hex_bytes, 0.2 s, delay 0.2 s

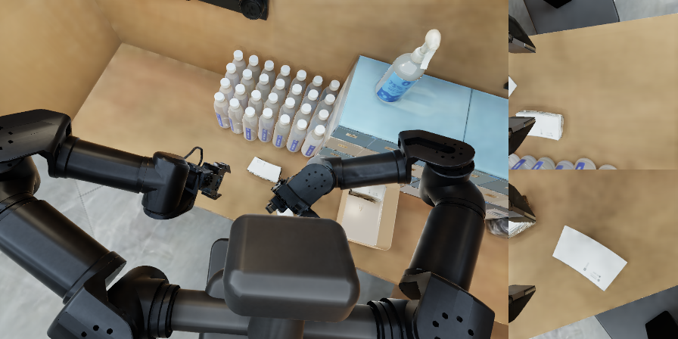R 81 876 148, -11 99 13, -72 1 -70, 72. L -103 799 189, 23 96 12, 38 -21 90, 72. Camera 962, 0 96 28, 100 0 0

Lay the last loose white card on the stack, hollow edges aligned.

9047918EB8698DAA3550A80080080080080080051B
